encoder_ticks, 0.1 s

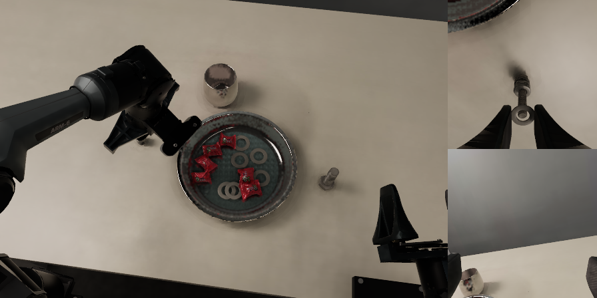R joints 11 1 -1 18 5 1, 180 -257 249, 98 20 4, 21 -93 -31, 100. L joints -24 104 -68 16 61 84, 309 175 91, 13 23 -97, -85 52 1, 18. Camera -13 -19 741, 42 6 -91, 13 -99 0
2172,2054,2037,2251,2101,2061,100,1777,3230,1278,2224,2739,2999,18

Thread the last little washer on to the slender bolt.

2172,2054,2037,2251,2101,2061,100,1787,3225,1280,2218,2733,3003,12
